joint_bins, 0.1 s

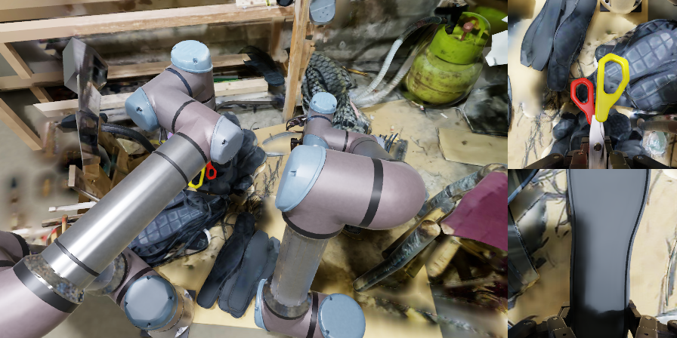R joints 82 -70 110 -133 -89 -5, 573 -175 49, 6 0 -100, 5 100 0, 60. L joints 58 -105 105 -89 -90 -31, 390 146 308, -1 0 -100, 0 100 0, 17. Camera -90 -10 1001, 53 3 -85, 8 -100 2

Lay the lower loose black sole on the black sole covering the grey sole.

128 128 129 127 128 128 228 128 128 128 128 128 128 0
